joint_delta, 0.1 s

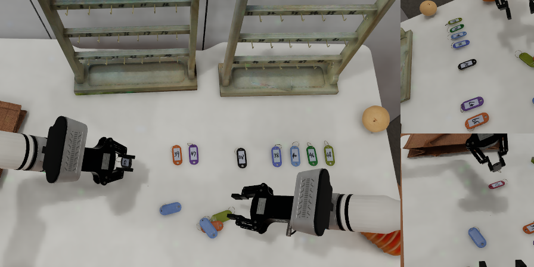R joints 10 83 -119 -91 101 52 -73, 283 -103 127, 17 75 -64, 97 -26 -5, 36. L joints -34 -90 118 56 -106 -61 111, 375 113 120, 14 -68 -72, -94 13 -31, 21. Camera 151 3 866, 36 -5 -93, -2 -100 4

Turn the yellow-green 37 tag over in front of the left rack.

R544480466465424484569501 L484507527530554533516495
